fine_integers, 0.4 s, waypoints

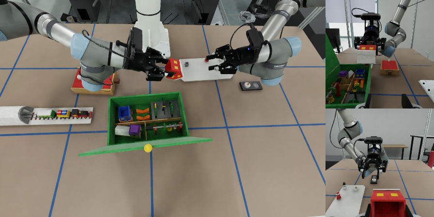R 437 78 271, -1 94 -35, 100 1 1, 57. L 381 256 237, 0 -96 -28, -100 0 1, 54. Camera 804 7 707, -41 7 -91, 6 100 5
43724,7768,27101,-14514,-14795,-10240,5667,38141,25641,23724,14174,-14089,10520,5393

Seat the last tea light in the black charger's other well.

44828,6260,27224,-15484,-15838,-9372,1673,36702,27700,22083,15221,-15022,9724,5402
